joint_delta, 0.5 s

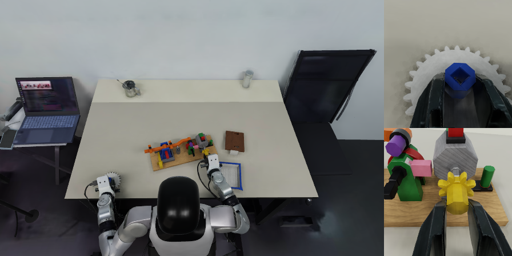R joints -13 -28 18 -10 33 20 -12, 355 -119 63, 93 25 -28, 26 -97 0, 17. L joints 19 33 25 -9 -37 24 -8, 236 353 19, 85 18 -50, 21 -98 0, 24. Camera -180 -18 1068, 57 -2 -82, 0 -100 2

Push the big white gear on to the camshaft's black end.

R498500502495500504497483 L501501500500499504501476
